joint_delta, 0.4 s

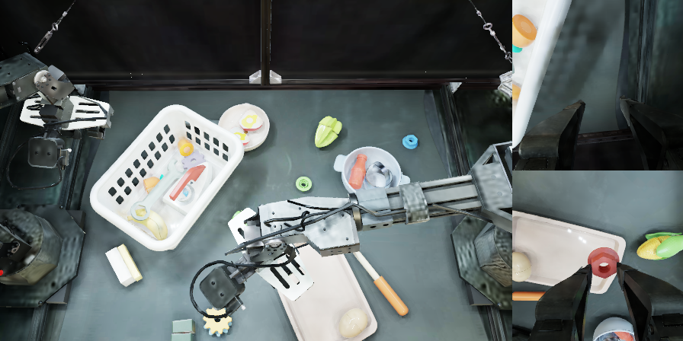R joints 5 22 -12 0 79 -33, -48 -9 135, 1 0 -100, 77 63 0, 23. L joints 57 -22 41 3 68 149, 207 347 137, 6 1 -100, 6 100 1, 35. Camera -222 7 851, 44 1 -90, 1 -100 -1

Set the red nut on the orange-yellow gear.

R532602338500560528486 L500500500500500500501
